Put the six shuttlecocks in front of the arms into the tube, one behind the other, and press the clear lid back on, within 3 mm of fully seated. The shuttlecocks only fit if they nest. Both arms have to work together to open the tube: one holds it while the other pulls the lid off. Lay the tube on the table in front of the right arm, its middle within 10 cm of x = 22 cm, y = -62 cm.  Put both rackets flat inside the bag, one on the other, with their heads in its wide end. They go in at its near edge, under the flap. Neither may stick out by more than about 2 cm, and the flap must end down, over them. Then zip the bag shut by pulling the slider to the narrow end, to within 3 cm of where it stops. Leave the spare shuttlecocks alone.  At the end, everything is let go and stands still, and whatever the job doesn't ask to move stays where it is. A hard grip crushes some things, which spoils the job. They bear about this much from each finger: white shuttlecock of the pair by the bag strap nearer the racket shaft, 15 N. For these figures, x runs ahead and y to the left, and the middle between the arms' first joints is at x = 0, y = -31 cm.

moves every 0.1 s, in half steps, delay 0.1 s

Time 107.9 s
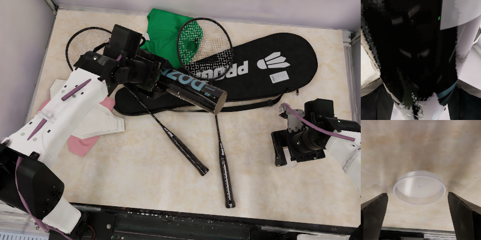C575 R590690269501600500599499516081 L492658328544583534533450580062

R499506512
R499504510504500500494
R501502506502500500494
R500502504502500500487
R500500502500500500487
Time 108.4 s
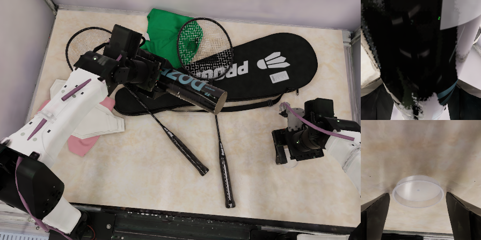C575 R590690270501600502599499516076 L492658328544583534533450580062

R500500500500500500487
R500500498500500500487
R500500498500500500487
R500500498500500500494
R500500498500500500494
